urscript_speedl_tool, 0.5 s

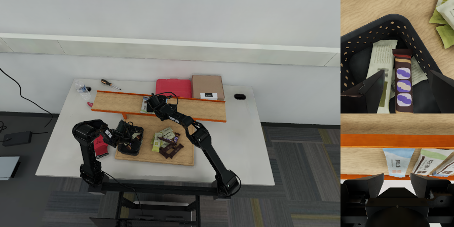R -23 1012 648, 6 71 70, -100 1 8, 53. L -211 1102 458, 32 86 40, 79 0 -61, 49. Camera 1213, 2 86 50, 100 -3 0

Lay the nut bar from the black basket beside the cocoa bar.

speedl(in_tool([-0.005, 0.000, -0.047, 0.00, 0.00, 0.01]), a=5) # right
rq_move(51) # right
speedl(in_tool([0.000, 0.000, 0.000, 0.00, 0.00, 0.00]), a=5) # left
rq_move(103) # left
